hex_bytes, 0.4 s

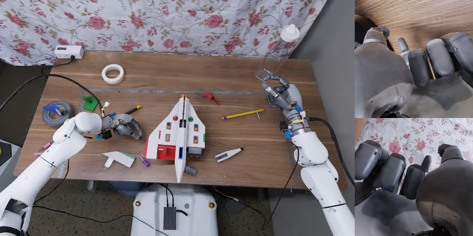R 316 614 438, -88 -11 46, -42 -29 -86, 19, tips -36 -153 231, -33 -178 232, -13 -144 135, 8 -147 132, 28 -154 129. L -154 883 329, 52 67 -52, -10 66 75, 20, tips -58 150 224, -58 179 224, -25 147 126, -5 154 128, 13 161 121. Camera 947, 1 90 43, 100 -1 0

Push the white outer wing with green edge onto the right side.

800800800800800800C7380080080080080080080080080080080080080080080092C79E7DD454AD8ABDC21800800800800800800800800800800800800800800800
